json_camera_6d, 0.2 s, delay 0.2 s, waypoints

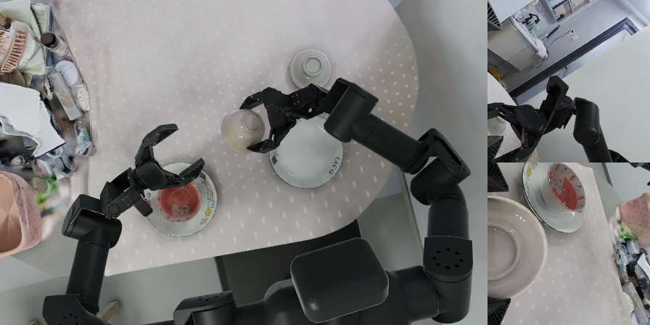R -8 -88 1426, -77 30 57, -17 -94 28, 107. L -111 -54 1261, 82 -58 -2, 51 70 50, 108. Camera 1540, 0 -4 -100
{"right": {"position": [-0.008, -0.088, 1.426], "rotation": [-0.620, -0.122, -0.775, -0.167, -0.945, 0.282], "gripper": 0.107}, "left": {"position": [-0.111, -0.054, 1.261], "rotation": [0.275, 0.424, -0.863, 0.506, 0.700, 0.505], "gripper": 0.108}}

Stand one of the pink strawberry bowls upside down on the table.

{"right": {"position": [-0.014, -0.094, 1.444], "rotation": [-0.710, 0.006, -0.704, -0.208, -0.957, 0.202], "gripper": 0.075}, "left": {"position": [-0.117, -0.053, 1.261], "rotation": [0.210, 0.285, -0.935, 0.563, 0.747, 0.354], "gripper": 0.108}}
